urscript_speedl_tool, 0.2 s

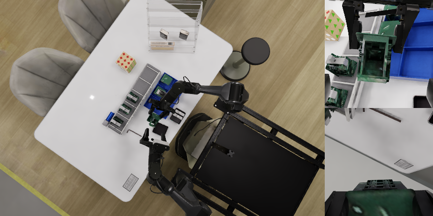R -36 995 18, -56 55 -62, 82 44 -36, 50. L -37 935 -82, 0 57 82, 84 44 -31, 79. Camera 1187, 0 100 5, 100 0 0

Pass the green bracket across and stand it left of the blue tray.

speedl(in_tool([0.008, -0.001, -0.004, 0.00, 0.05, -0.03]), a=5) # right
rq_move(155) # right
speedl(in_tool([-0.001, -0.001, 0.003, -0.02, 0.01, 0.01]), a=5) # left
rq_move(27) # left
